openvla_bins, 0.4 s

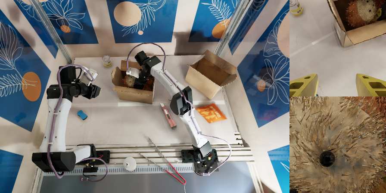R -46 -84 1043, -40 38 84, 21 -85 48, 59. L -255 -45 845, 33 -12 94, 88 41 -26, 42. Camera 998, -1 -50 -87

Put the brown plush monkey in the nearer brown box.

127 137 144 126 137 123 132 128 128 128 128 128 128 116
